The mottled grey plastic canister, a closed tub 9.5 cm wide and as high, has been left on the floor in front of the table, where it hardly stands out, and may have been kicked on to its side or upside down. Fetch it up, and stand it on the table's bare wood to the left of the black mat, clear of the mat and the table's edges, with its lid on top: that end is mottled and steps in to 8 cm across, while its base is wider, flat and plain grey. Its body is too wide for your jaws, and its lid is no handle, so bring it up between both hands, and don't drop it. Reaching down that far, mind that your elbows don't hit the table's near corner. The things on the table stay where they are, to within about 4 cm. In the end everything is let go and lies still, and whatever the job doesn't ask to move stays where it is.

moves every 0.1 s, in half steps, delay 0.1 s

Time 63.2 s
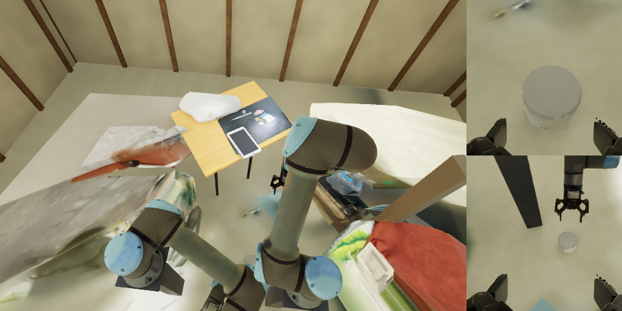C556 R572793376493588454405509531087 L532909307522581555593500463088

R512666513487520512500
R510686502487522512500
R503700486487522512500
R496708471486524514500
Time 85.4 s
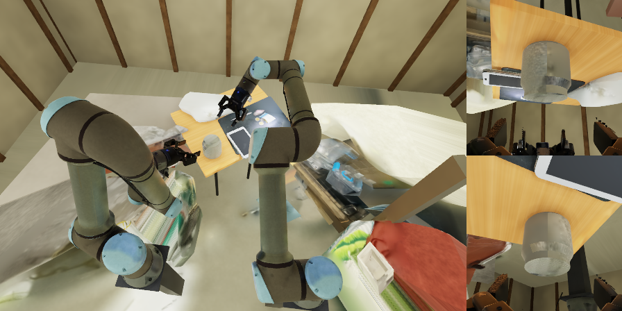C556 R495722440449565444574500433087 L463722405561543567426501567088

hold
hold
hold
hold
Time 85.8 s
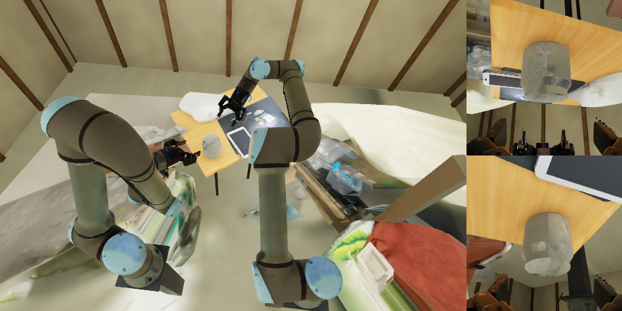C556 R495723440449565444574500433087 L463722405561543567426501567088

hold
hold
hold
hold
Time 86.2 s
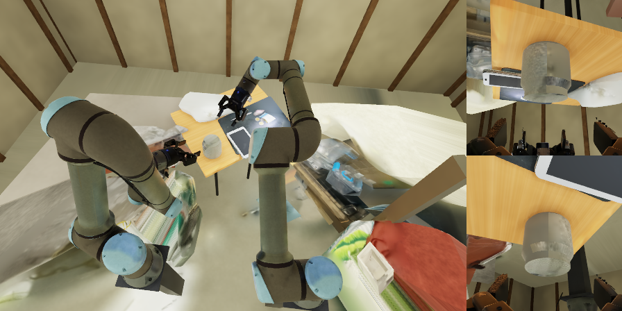C556 R495723440449565444574500433087 L463722405561543567426501567088

hold
hold
hold
hold
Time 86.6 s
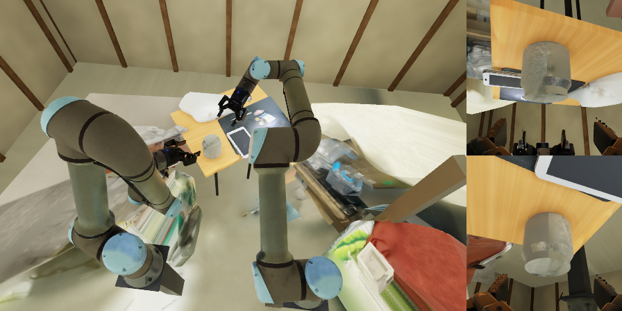C556 R495723440449565444574500433087 L463722405561543567426501567088

done
